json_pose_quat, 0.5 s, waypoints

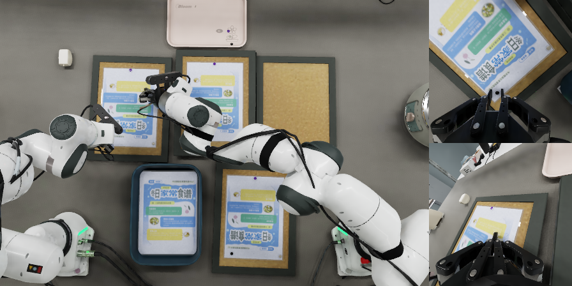R 517 248 28, 39 59 -71, 31 -81 -50, 1. L 334 396 32, 1 0 -100, -70 -71 0, 26. Camera 209 -1 1267, 9 0 -100, 0 -100 0
{"right": {"position": [0.517, 0.248, 0.028], "rotation": [0.298, -0.919, -0.092, -0.243], "gripper": 0.001}, "left": {"position": [0.334, 0.396, 0.032], "rotation": [0.000, -0.926, 0.378, -0.004], "gripper": 0.026}}

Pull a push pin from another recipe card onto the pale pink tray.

{"right": {"position": [0.517, 0.246, 0.018], "rotation": [0.294, -0.920, -0.092, -0.242], "gripper": 0.000}, "left": {"position": [0.330, 0.398, 0.024], "rotation": [0.000, -0.925, 0.379, -0.002]}}
